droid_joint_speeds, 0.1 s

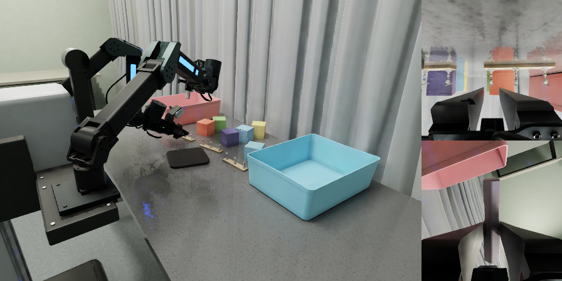R joints 28 153 125 7 -56 -1, 513 184 233, 8 98 -19, -94 14 30, 20. L joints -23 142 46 68 -24 -13, 450 134 46, 89 5 -44, -6 100 0, 23. Camera -80 -836 470, 52 76 -39, 82 -57 -1

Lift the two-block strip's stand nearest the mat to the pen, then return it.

[0.00, 0.00, 0.00, 0.00, 0.00, 0.00, 1.00, 0.03, 0.15, 0.20, 0.00, 0.03, 0.00, 0.72]
